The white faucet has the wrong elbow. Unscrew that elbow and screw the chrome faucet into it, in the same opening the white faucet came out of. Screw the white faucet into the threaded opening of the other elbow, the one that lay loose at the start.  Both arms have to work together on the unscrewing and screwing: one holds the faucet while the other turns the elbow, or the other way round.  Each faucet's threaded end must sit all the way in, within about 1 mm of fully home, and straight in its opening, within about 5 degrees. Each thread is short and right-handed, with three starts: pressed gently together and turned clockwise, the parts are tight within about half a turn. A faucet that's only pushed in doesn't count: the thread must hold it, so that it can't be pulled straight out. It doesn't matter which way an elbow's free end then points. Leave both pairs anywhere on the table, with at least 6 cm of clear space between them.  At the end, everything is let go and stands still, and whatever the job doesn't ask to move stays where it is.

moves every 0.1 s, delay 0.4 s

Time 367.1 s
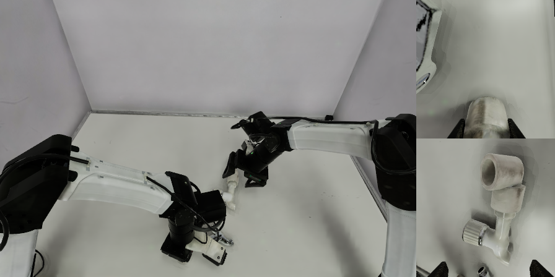C541 R522650370457590510589544492076 L487665321499600500464500407038

R486502447516479493500 L494450504498495486490
R483502439520475492500 L493441508496490473490
R483503437523473491500 L489444510494486463490
R483502440524473491500 L486455513493483459490
R485504451523477492500 L493466513493483458490
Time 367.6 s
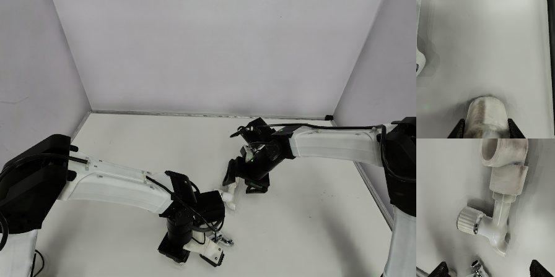C541 R522651362459591511591541501076 L484663320496600498464497407038

R488506458522480492500 L500470511493485458490
R489510473518485493500 L507469512495487459490
R489514484515489494500 L510466513497488461490
R491514497510494497500 L512467512498491466490
R494516504507497497500 L512469512499493470490
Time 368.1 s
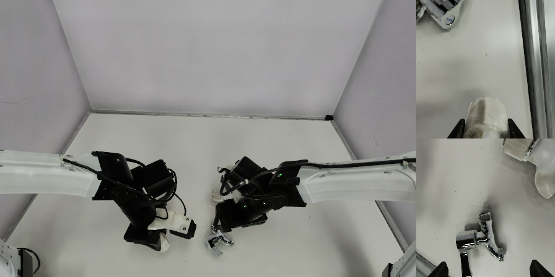C541 R516652334463591518587528542076 L472650321530595492483498402038

R498517507504500497500 L513472511501496476490
R499516505503500496500 L512476510502497480490
R501515504502500496500 L512478509503499485490
R501514503501500496500 L512480509504500488490
R502514503501500496500 L511482509504500490490
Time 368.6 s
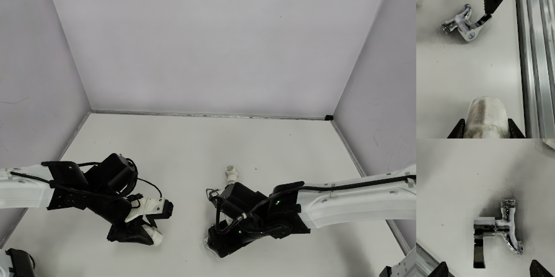C541 R512654326462589525581519556076 L469645323560580493498493400038

R502514502500500495500 L510483508504500491490
R502514502500500495500 L510483508504500491490
R503514502500500495500 L509484509504500491490
R502514502500500495500 L509484509504500492490
R502514502500500495500 L509484509505500492490
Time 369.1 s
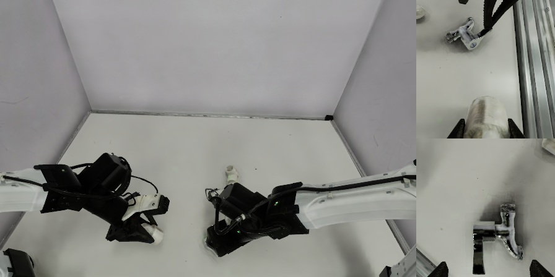C541 R511654327461588527581519556076 L469643323566575493499492400038

R502514502500500495500 L509485509505500492490
R502513502500500496500 L509485509505500492490
R502513502500500496500 L509485508505500492490
R502511502501500496500 L508485508505500492490
R501508501 L508485508504500492490
R501507502 L508485508504500492490
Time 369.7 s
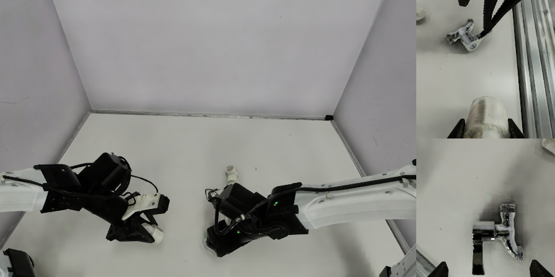C541 R511654327462589526581518556076 L470643323567574493499491400038

R501507502 L508485508504500492490
R501507502 L508485508505500492490
R501507501 L508485509505500493490
R501507502 L508486508504500493490
R501506502 L507488506504500494490
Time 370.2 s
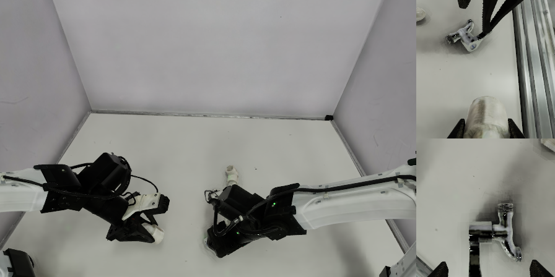C541 R512656328463589527581517556076 L470643323567574492499491400038

R500505502 L507489506503500494490
R500504501 L506489506504500495490
R500504501 L506489506503500495490
R500504501 L506489506503500495490
R500504501 L506490506503500495490
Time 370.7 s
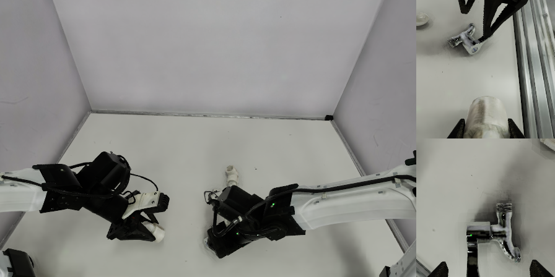C541 R512656328464589527582516556076 L470642324568573493499492400038

R500504501 L506490506503500495490
R500503501 L506490506503500495490
R499501502 L506489506503500495490
R499499501 L506490506503500495490
R498499501 L505490506503500495490
R498499501 L505491505503500496490
R498499501 L504491505503500496490
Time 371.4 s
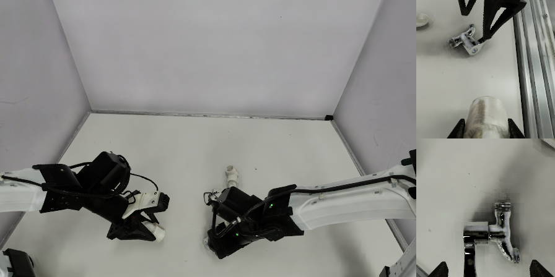C541 R512658328465590527582515556076 L470642324569573493499492400038

R498498501 L504491504503500496490
R498498500 L504491504503500496490
R498498501 L504492504503500496490
R498498501 L504492504503500497490
R498498501 L504493504502500497490
R498498501 L504493504502500497490
R497500503 L504493504502500497490
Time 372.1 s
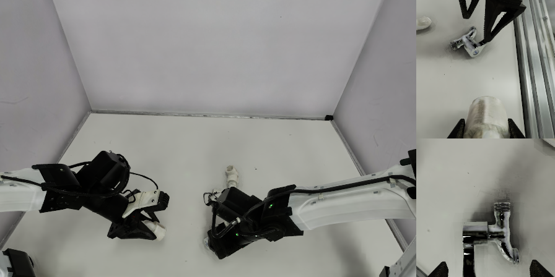C541 R512658328466590527582514556076 L471641324569572494499493400038

R496502505 L504493504502500497490
R493509507 L504493504502500497490
R489513509 L504493504502500497490
R490510509 L503494503502500497490
R489508510 L503494503
R488503510500501504500 L502495502
R487504511500501504500 L501497501
R489503509500501503500 L501497501
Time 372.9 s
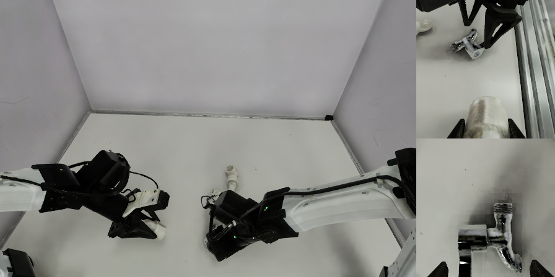C541 R512662328468591526582513557076 L471641325570571494498494400038

R488501509500501504500 L501497501
R488499508500501504500 L501497501
R488500509500501504500 L501497501
R490501508500501504500 L501497501
R492502507 L501497501
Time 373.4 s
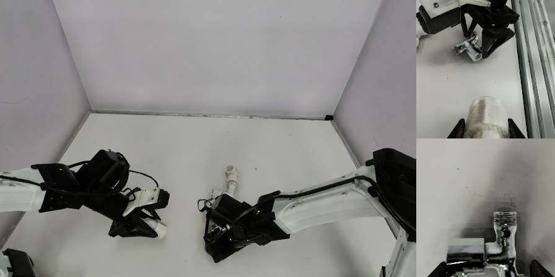C541 R510667329468591526582512556076 L472640325571570495498494400038

R494504506 L501498501
R496504504 L501498501
R498504504
R499504503
R499504502
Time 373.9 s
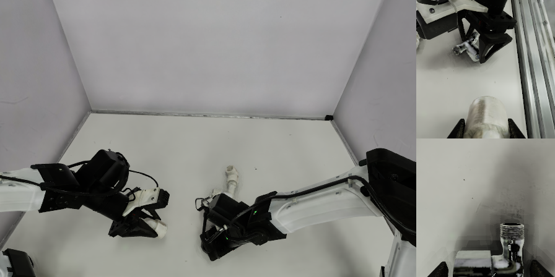C541 R508667331466590528581513556076 L472640325571570495498495400038

R500504502
R500504502
R500504502
R500504502
R500504502
R500504502497500500460
R500504501497500499460
R499504500497500500460
R499503499497500500460
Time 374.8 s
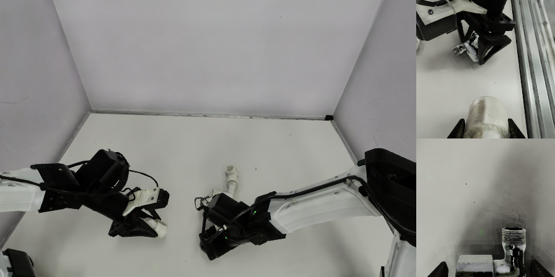C541 R507667332465589529581514556076 L472640325571570495498495400038

R499503499497500500460
R499503499497500500460
R499498499 L503499501499501498490
R500493499 L506497503499502495490
R500478499497499501490 L514493507497505487490
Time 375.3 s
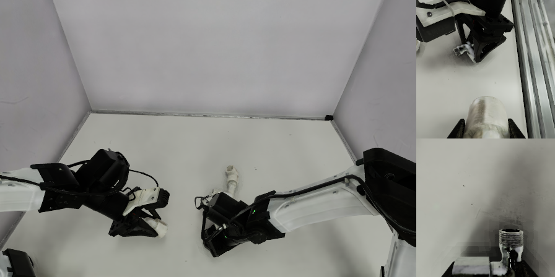C541 R507668332465589529582514556056 L472640325572570495498495400038

R501463498497497501490 L521490511494507481490
R507444494494489507490 L531486514492511473490
R510424490491481513490 L537481515491515466490
R512416487489474520490 L540476514491516463490
R516423481487469521490 L539471512492517462490
R518441474486467519490 L538469507495515465490
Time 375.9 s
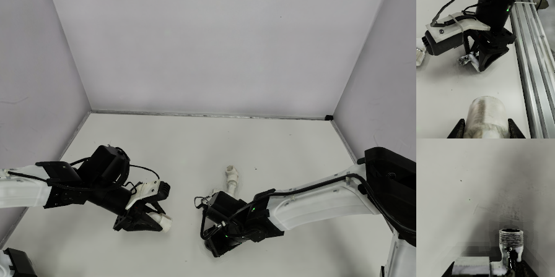C541 R509667331468591525581513557056 L475638329579561492496492400038

R519454469485466516490 L538469504496514468490
R515459469486468515490 L535472499499510475490
R512457470488471515490 L532476495500508482490
R504454476491475516490 L524481490502505488490
R499453480493479517490 L517487491501503493490
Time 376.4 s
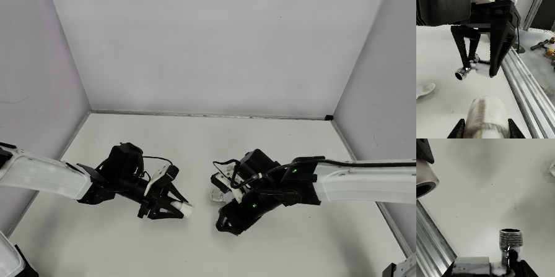C541 R514643331448585506561533572056 L489635336593526475479482404038

R494458484495484515490 L510497495
R493465487495488512490 L506503497
R493472489496492510490 L504506498
R494476491497494509490 L503507498
R495481493497496507490 L503508498
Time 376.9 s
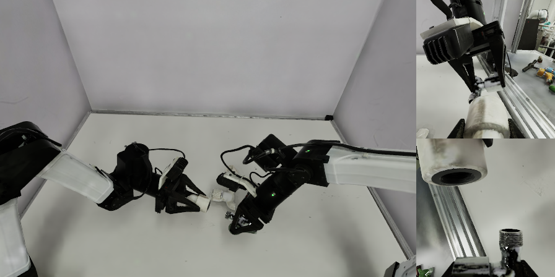C541 R519636326442579481538547580056 L499627335594507467468488406038

R496482494497497507490 L503508498
R496482494497497506490 L503508498
R496482494497497507490 L502507499
R496482494497498507490 L502506499
R495482495497498507490 L502506499
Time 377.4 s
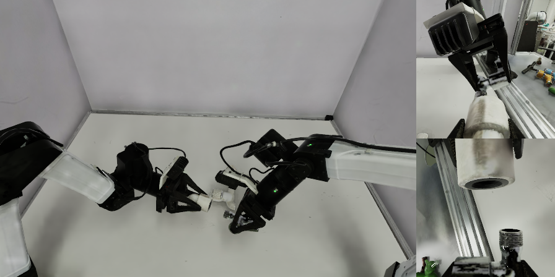C541 R518633324441577476531549581056 L499627335594506466467488406038

R495482495497498507490 L502507499
R495482495497498507490 L502507499
R495482495497498507490 L502506499
R495482495497498507490 L502507499
R496483495497498506490 L502507499
R496484496498498505490 L502507499
R498488497499499504490 L502507499
R500491498 L502507499
R500493498 L502506500
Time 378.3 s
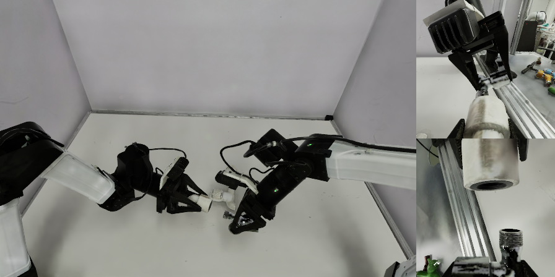C541 R518632324440575474529551581056 L499627335594506466467488406038

R501493498 L501505501
R500493498 L500503502
R500494498 L500503501
R500494498 L500503501
R500494498 L500503501
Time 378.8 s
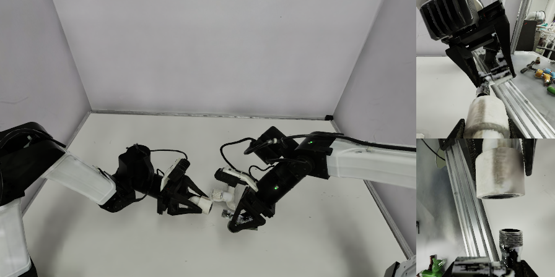C541 R517630324438573473528553580056 L500628334594507466467487407038

R500494498 L500502501
R500494498 L500503501
R501494498 L499502501
R501494498 L499502500
R501496499 L499502500
L499502500
L499502500
L499502500
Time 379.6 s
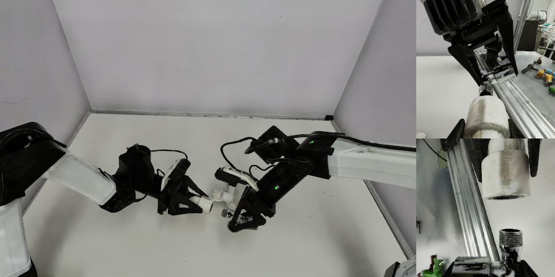C541 R517629323437573473527553580056 L500628335594507467468487406038

L501502499
L504502498498500500490
L507502497
L509502497497501499490
L510500498497501498490
L508497500
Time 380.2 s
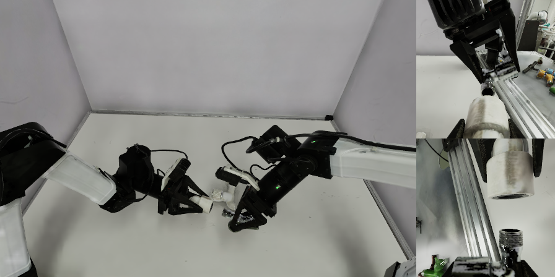C541 R517629323437573473526553580056 L500628335594507467468487406038

L509494501499500497490
L510491501500500496490
L509491502500500497490
L508493502
L506493502
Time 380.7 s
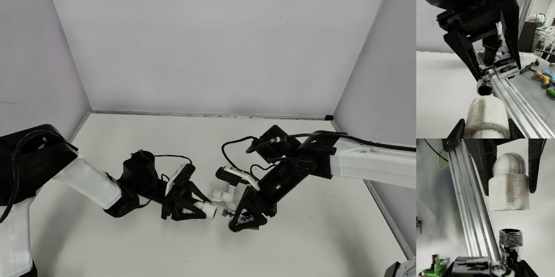C541 R517629323437573473527553580056 L502631333594506465467482407038

L505493503
L505494502
L504494503
L504495503
L503495503
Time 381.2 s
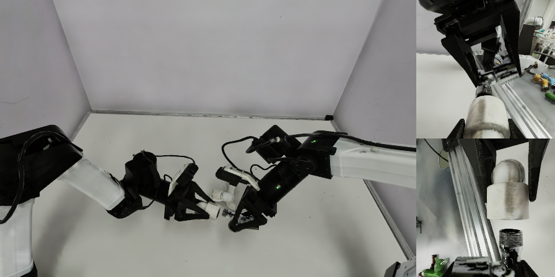C541 R517629323437573473527553580056 L504630332593505465466480408038

L503495503
L503495503
L503495503
L503495503
L503495503
L502497502
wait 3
L504500499499499499490
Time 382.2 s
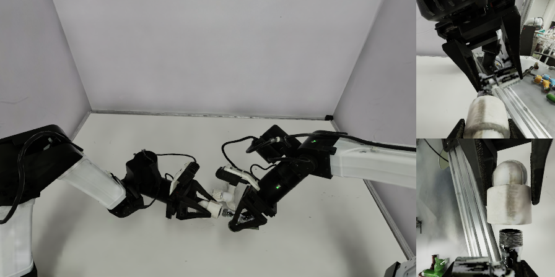C541 R517629323437573473527553580056 L505629333594504465466482408038

L507500498499499498490
L509500498499498497490
L507499499500498497490
L506496500
L506495500
L507496499
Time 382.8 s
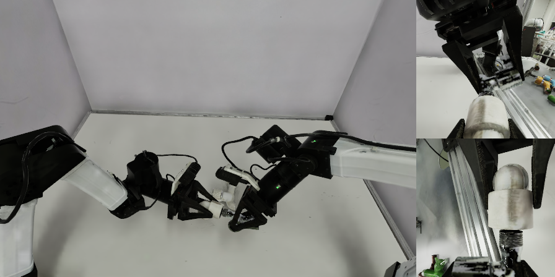C541 R517629323437573473527553580056 L506630332594503465466481408038

L507498498
L504499499
L502500500
L502499500
hold
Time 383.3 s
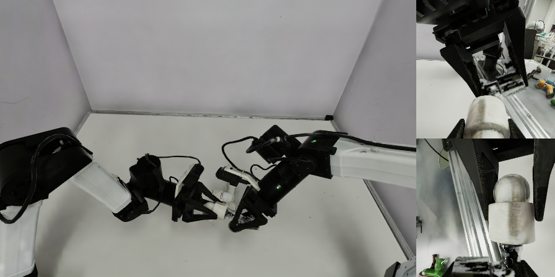C541 R518629323437573472527554580056 L509629331594501466467482407038

hold
hold
L502499500
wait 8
R498500501
R498500501
R498500501 L502499500505500498490
L502499500511500496490
R498500501 L503499499518500494490
R498500501 L503499499524500492490
R497500501 L503499499528500490490
R497500501 L502499500531500489490
R497500501 L502499500535500487490
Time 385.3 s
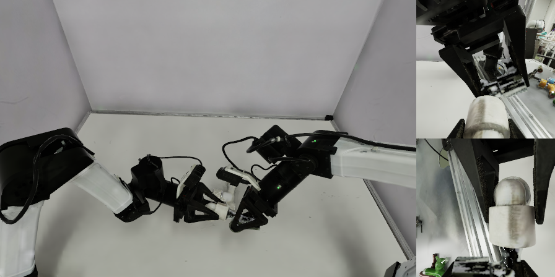C541 R518629323437573472527554580056 L510629331594501466467486407038

R497500501 L501499500537500486490
R497500501 L500499500546499483490
R497500501 L500499500553499481490
R497500501 L499499500560500478490
R496499501 L499499500563500477490
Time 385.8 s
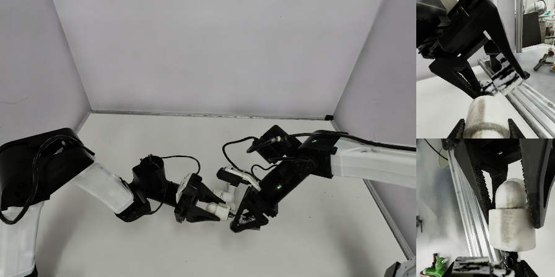C541 R518629323438573472527554580056 L510629331594501466467518408038

R496499501 L498499500564500477490
R496499501 L497500500565500476490
R496499501 L497500500557500479490
R496499501 L496500500549500482490
R496499501 L496499500537500486490
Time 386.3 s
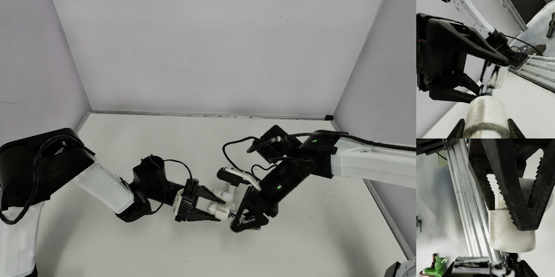C541 R518629323438573472528554580056 L511629331594501466476573435038

R496499501 L495499500529500489490
R496499500 L495499500520500492490
R497499501 L496499499514500495490
R497499501 L496500499509500496490
R497499501 L496500499507500497490
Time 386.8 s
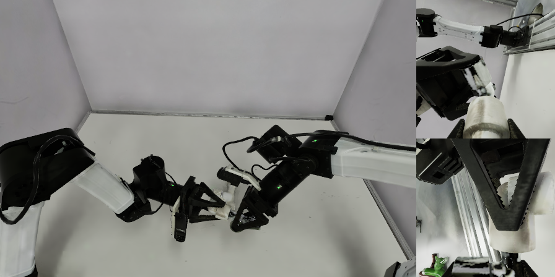C541 R518629323438573473528553580056 L511629331594500466494599485038

R496499500 L496500499505500498490
R497499500 L496500499505500498490
R497499501 L496500499505500498490
R497499501 L496500499505500498490
R497499501 L496500499509500496490
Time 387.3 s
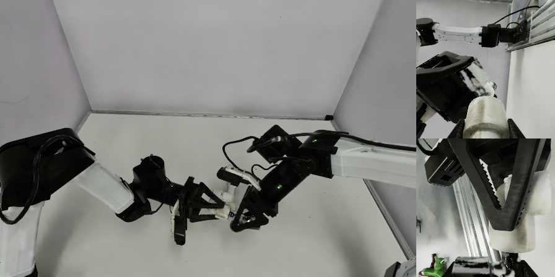C541 R518629323438573473528553580056 L511629332594500466498600495038

R497499500 L496500499514500495490
R497499500 L496500499517500493490
R496499500 L496500499520500493490
R496498499 L495499498518501493490
R496498499497501502490 L495499498516502493490
R495497498496501502490 L495498497514502494490
R495497497496501502490 L495498496514502494490
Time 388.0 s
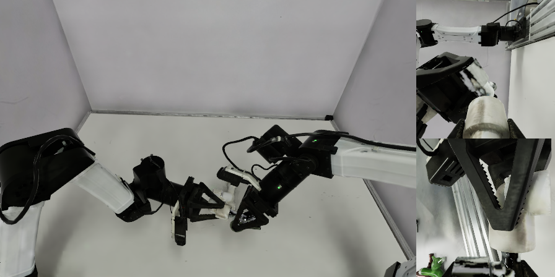C541 R519629324438574474527551581056 L511630332594501467499600499038

R495496496496501502490 L495498497514502494490
R495496497495501502490 L495498496513502494490
R495496497495502502490 L495498496513502494490
R495496497495502502490 L495498496513503494490
R495496496495501502490 L495498496513503495490
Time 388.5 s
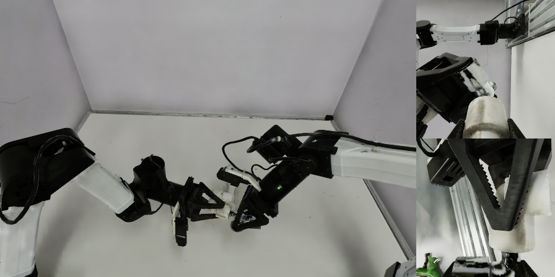C541 R519630324439575475527549583056 L511630332595501468500600502038

R495496497495502502490 L495498496513502494490
R495496497495502502490 L497499498508503496490
R495496497495502502490 L500499500503503498490
R495496497495502502490 L500499500503503498528
R495496497495502502490 L499499500503502498528
R494495498496501503490 L498498500503501498526
R499499495495501500490 L495503499
R503502494495500498490 L494507499
R505503494495500497490 L494508499
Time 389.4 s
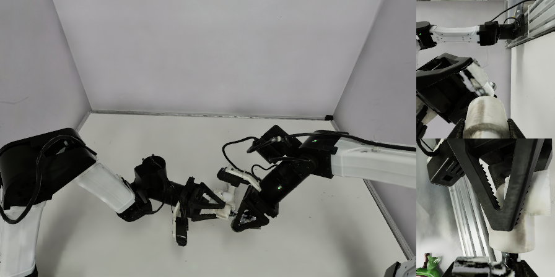C541 R518629324438575475527549583056 L512630333594500467501600503050

R505504494496500496490 L493508499
R506505494496500496490 L493508499
R505505494496500496490 L493508499
R506505495496500496490 L489508501
R506505494496500496490 L484508503
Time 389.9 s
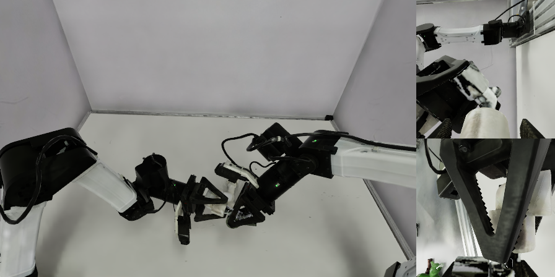C541 R516628325435571475525551582056 L513628333594499467504600506064

R506505494496500496490 L470508507
R506505494496500496490 L457508510
R511508495498498496490 L440503513
R516511495500496495490 L432493511501503501500
R530519496505490494490 L432485505501505500500
R544528498510484493490 L437484499501506500500
R565541499517477491490 L447489493500508500500
R580550496522471488490 L455494490498508502500
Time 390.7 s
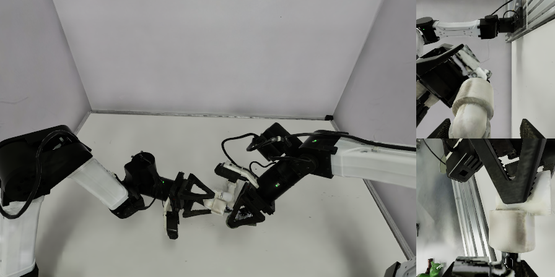C541 R516627325434571475524551583056 L503630338596500471502600505064

R589554494526466487490 L466498489497507502500
R592555494529463487490 L473500488496506503500
R588556493527463487490 L481503488495505503500
R583557491525464486490 L485505489495504503500
R564555487518470487490 L488506490494503503500
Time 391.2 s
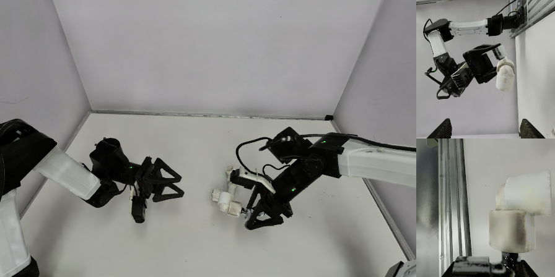C541 R529636329439576479508533594056 L485623344596498471505599509064

R548553486512476489490 L489506491495503503500
R531542486506484491490 L489507492495502503500
R522534487501490493490 L489507492495502503500
R517529486497494492490 L489507493495502503500
R517529483493497492490 L489507493495502503500
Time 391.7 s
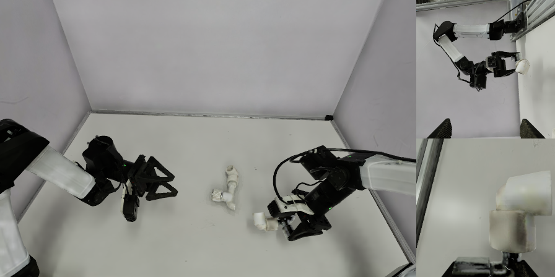C541 R554652332451587489476500597056 L482621343595498468506599510064

R518528480491499491490 L489507493495502503500
R519526478490500491490 L489507493494502504500
R519524477490500491490 L490508493494502504500
R519523477490500491490 L490508493494502504500
R519521476490500491490 L490508493495502503500
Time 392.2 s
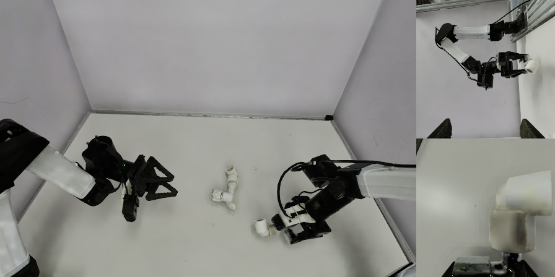C541 R556659334452588493466489593056 L481621342594498467506599510064

R520520475490500491490 L490507493495502503500
R520518475489500491490 L490507493495502503500
R520517475489500491490 L490507493495502503500
R519517476489500491490 L490508493495502503500
R519517476489501491490 L490508493495502503500
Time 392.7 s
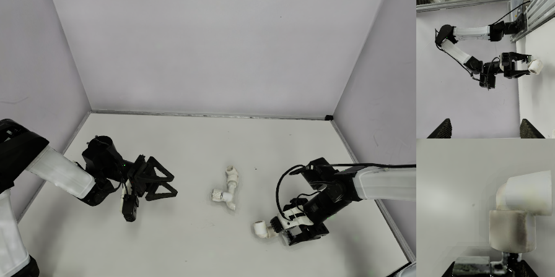C541 R556662335452587494465488593056 L481621342594498467506599510064

R520517475489501491490 L490508493495501504500
R520516475489501491490 L490508494494501504500
R520516474489501491490 L490509494494501504500
R520516475489501491490 L490508494494502503500
R520516475489501490490 L490508494494501503500
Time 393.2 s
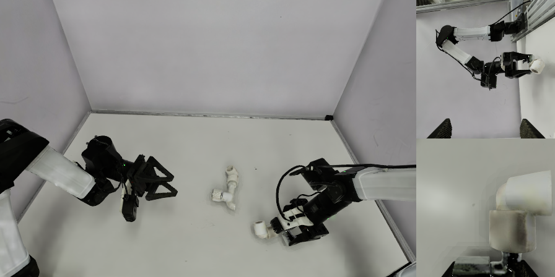C541 R556662335452587494465487593056 L481621342594498467506599511064

R520516475489501491490 L490508494495502503500
R520516475489501491490 L490510494494501504500
R519516475489501491490 L490511494494501504500
R520516475489501491490 L490511494494501504500
R520516475488501491490 L490510494494501504500
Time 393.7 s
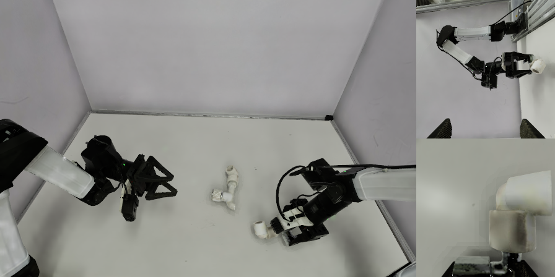C541 R556663335452587494465487593056 L481620342594498467506599511064

R520516474488501491490 L490510494494501504500
R520516474488501491490 L490510494494501504500
R519516474488500491490 L490510494494501504500
R519516474488500491490 L490510494495501504500
R519516474488500491490 L491508494496502503500
R519516474488501491490 L493505495497502502500
R519516474488501491490 L493504495497502502500
R519514475489501491490 L493504495497501502500
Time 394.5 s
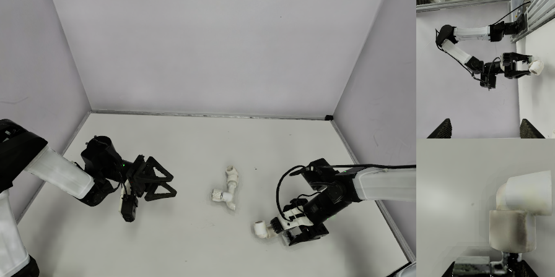C541 R556663335452587494465487593056 L481621342594498467505600509064

R518512477490501492490 L493504496497501502500
R517511478490501492490 L493504496497501502500
R517511478490501492490 L494504496497501502500
R516511478490500492490 L494504495497501502500
R519513473490500492490 L494504495497501502500
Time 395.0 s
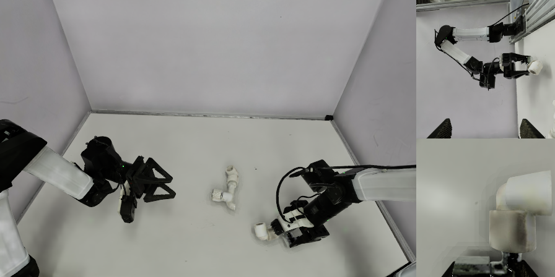C541 R557664334453588493465488593055 L480622342594498467504600508064

R522515469490500492490 L494504495497501502500
R520514471490500492490 L494504495497501502500
R516509479491501493490 L494504495497501502500
R511503487493501494490 L494504496
R509502490493501494490 L495503497
R509502490493501494526 L495503497
R509502490493501494526 L495503497
R510503488493501494525 L495503497
R511505485492501494500 L495503497
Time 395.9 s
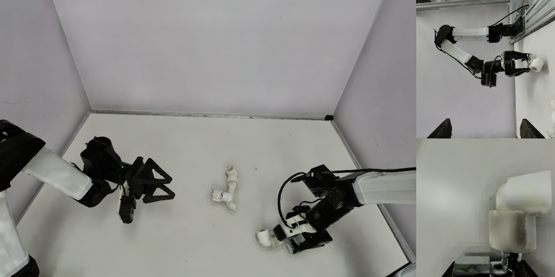C541 R559666331455589491465492593055 L480622341594499467504600507064

R512506484492500494500 L496503497
R512506484492500494500 L497502497
R511506484492501494500 L497502497
R511506485492501494500 L497502497
R511506485492501494500 L497502497
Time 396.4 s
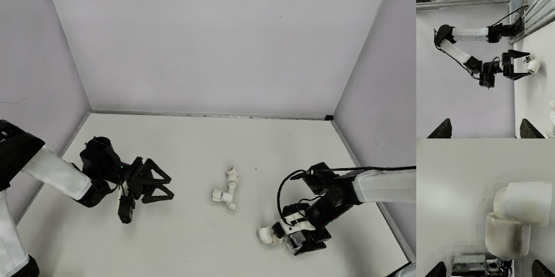C541 R558665333454588492465490593080 L480622341594499467503600506064

R512501485492500494500 L498502498
R513497486492501494500 L498501498
R516484487492501494500 L498501498
R519472488493501494500 L498501498
R521460488494500495500 L498501498
R522456486493499494500 L498501498
R522464481491499494500 L498501498
R521472477489499493500 L498501498
R519483475488499493500 L498502498
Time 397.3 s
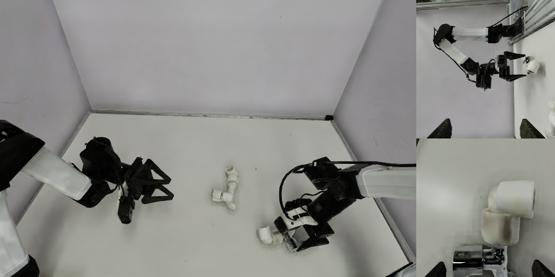C541 R559659334454589492466491594080 L479622341594499467503600506064

R517489476489499494500 L498501499
R514495478490499494500 L498501499
R513498480492499495500
R511499482492499495500
R510500484493500495500
